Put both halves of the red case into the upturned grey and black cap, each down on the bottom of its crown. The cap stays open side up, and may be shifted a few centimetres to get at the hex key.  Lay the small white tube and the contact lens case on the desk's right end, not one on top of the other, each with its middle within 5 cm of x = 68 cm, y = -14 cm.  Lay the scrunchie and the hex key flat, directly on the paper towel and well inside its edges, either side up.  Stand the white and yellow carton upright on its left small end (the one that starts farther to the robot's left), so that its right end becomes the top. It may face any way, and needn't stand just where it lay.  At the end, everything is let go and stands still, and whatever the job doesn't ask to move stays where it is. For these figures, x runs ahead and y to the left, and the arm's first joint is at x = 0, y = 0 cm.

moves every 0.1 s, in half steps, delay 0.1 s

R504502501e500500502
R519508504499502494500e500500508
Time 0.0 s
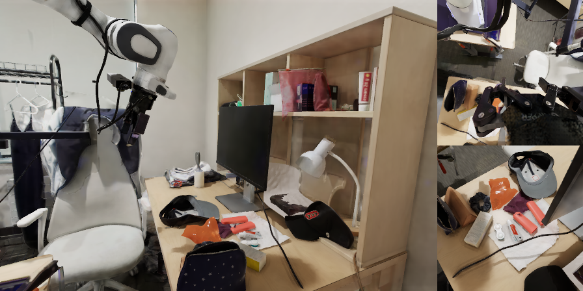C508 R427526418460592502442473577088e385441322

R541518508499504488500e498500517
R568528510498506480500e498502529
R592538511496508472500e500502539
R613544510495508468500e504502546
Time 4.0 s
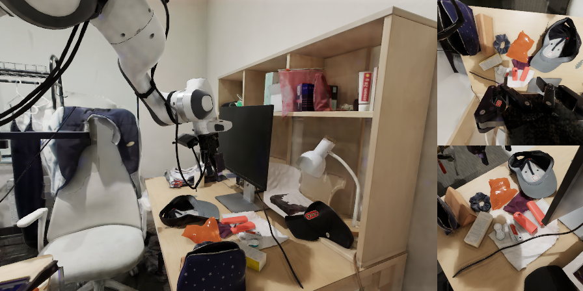C508 R499565442518598509455500589079e435458338

R524578554498508502491
R527584558498510500493
R521574549498508502500
R521578549498508502495
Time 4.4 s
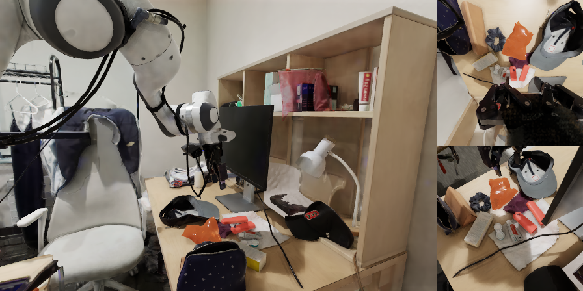C508 R503574449518598509459500591069e442466344

R523582550498508500495
R528588555498510500500
R521576549496506501500
R521580551496508501495
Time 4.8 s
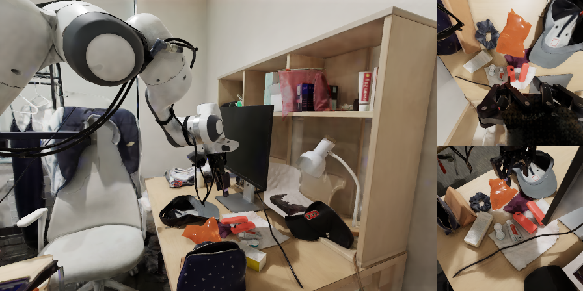C508 R507584455518598508464499593064e447475350

R525582550496508499495
R529586549496510499500
R523578542496508499500
R522574536494506499500
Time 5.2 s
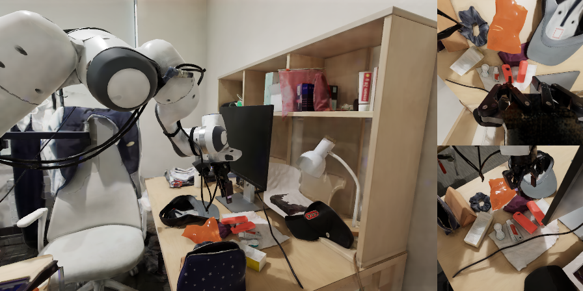C508 R511593462519598509469498595059e450484356

R520566528494504499500
R519560522494504499500
R514554519494504499500
R510548516492502500500
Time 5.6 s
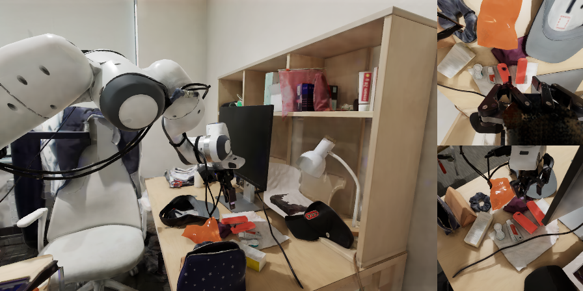C508 R515600465519598509472497596059e452492361

R505542513492502500500
R502536510491500498500
R502534508491500498500
R499534506491500498500
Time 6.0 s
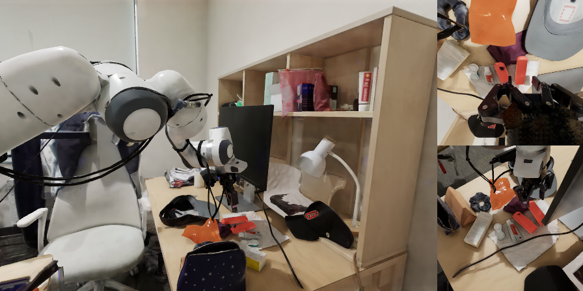C508 R517603467519598509473497596059e453497363

R499534506492500500500
R497530505492500500500
R494526501492498500500
R492522500491498498500
